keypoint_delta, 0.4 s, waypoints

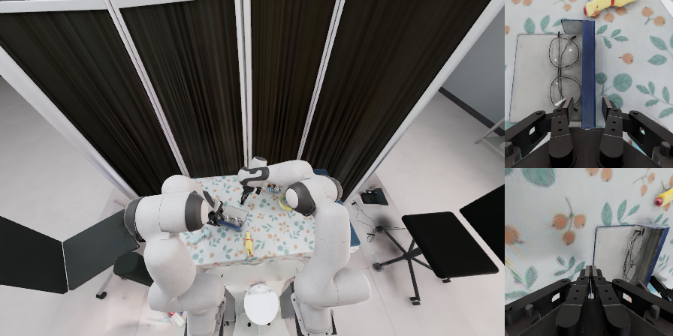R -80 1083 608, -35 87 -35, -26 -45 -85, 1. L -210 1090 485, 36 92 -13, -35 0 -94, 40. Camera 1133, -1 77 64, 100 2 0

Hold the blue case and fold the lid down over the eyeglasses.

R500500501498499496501503504 L500500499513500536485501461
